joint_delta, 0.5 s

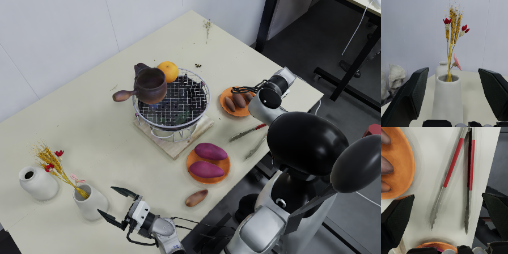R joints -122 -8 -116 -13 -84 75 -19, 235 -254 87, 2 -8 -100, -100 -2 -2, 82. L joints -11 65 -24 1 -48 -41 44, 331 330 180, 88 37 31, 38 -92 0, 62. Camera 14 347 908, 38 -39 -84, -70 -71 1

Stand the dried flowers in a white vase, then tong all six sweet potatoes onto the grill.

R489441432482472486518500 L500500500500500500500501
